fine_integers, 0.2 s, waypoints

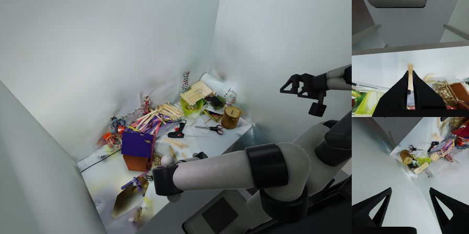R 200 -244 438, 57 2 -82, 46 82 34, 89. L 309 108 25, 31 -1 -95, 0 100 -1, 9. Camera 23 432 955, 50 -37 -78, -58 -82 1
19976,-24443,43829,7635,24456,2660,8921,30934,10798,2538,-63,28241,-102,928

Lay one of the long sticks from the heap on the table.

19976,-24442,43829,7635,24456,2660,8921,30584,11132,2042,-72,28224,-1,455
